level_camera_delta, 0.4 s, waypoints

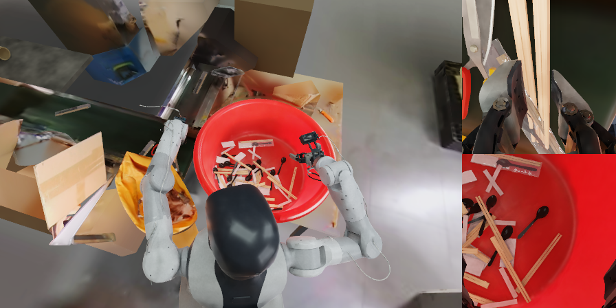R 329 973 576, -25 60 76, 95 -1 32, 126. L -303 1171 749, -17 94 31, 97 22 -13, 22. Camera 1257, 0 87 50, 100 0 0

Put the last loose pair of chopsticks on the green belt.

L503431494501500501502
